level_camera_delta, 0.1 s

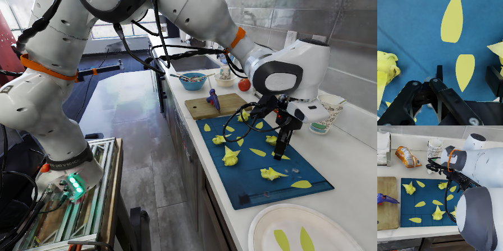R 291 429 470, 0 100 1, 55 -1 83, 60. Camera 451, -2 55 83, 100 4 0

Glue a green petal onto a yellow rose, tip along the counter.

R504506500499500500499
